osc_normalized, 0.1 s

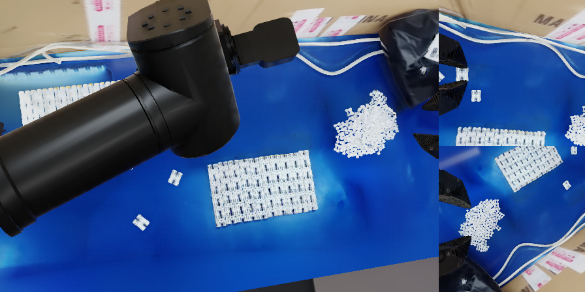R 266 -285 141, 18 29 -94, 86 -51 0, 44. L 356 27 70, 3 -26 -97, -99 -14 0, 19. Camera 184 179 851, 11 -20 -97, -14 -97 19

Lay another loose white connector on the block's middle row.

[0.000, 0.000, 0.000, 0.000, 0.000, 0.000, 0.05, 0.007, 0.075, 0.005, -0.009, 0.006, -0.016, 0.74]
